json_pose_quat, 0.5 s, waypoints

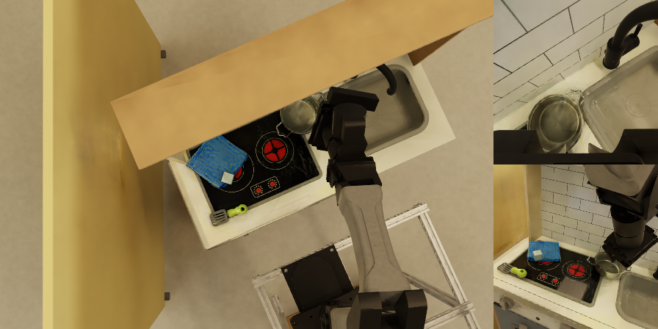R 405 -139 72, 59 -21 -78, -51 -84 -16, 30. Camera 346 70 1032, 5 -2 -100, -40 -92 0
{"arm": {"position": [0.405, -0.139, 0.072], "rotation": [0.014, 0.902, -0.278, 0.329], "gripper": 0.030}}

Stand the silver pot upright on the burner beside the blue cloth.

{"arm": {"position": [0.435, -0.157, 0.020], "rotation": [0.011, 0.904, -0.284, 0.318]}}
